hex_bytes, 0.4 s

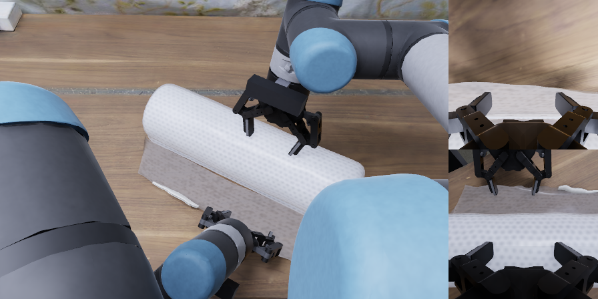R 84 665 429, -17 94 -30, -87 0 48, 85. L 46 777 315, 31 78 55, -87 1 49, 85. Camera 790, 0 85 53, 100 0 0

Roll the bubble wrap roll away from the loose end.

6E97FE7B7800800800005800800800800800800004
